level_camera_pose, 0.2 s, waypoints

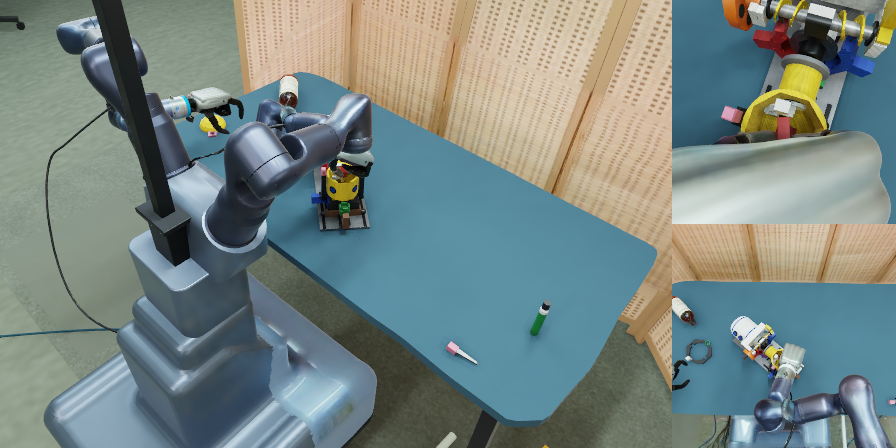R 35 863 1094, -22 90 38, 91 5 41, 10, tips -9 95 111, -27 106 144, -30 77 98, -43 78 81, -58 81 72. L -282 866 1322, 58 81 -5, 56 -35 75, 55, tips -2 84 128, 14 127 150, 17 78 90, 32 83 76, 51 85 69. Camera 994, 1 69 72, 100 -1 0
R509716524478590538591505541010t500500500i500500500m500500500r500500500l500500500 L429717580558581495556465575055t500500500i500500500m500500500r500500500l500500500

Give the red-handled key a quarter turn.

R508716523484590541596506526000 L429717580558581495556465575060t500500499i500499500
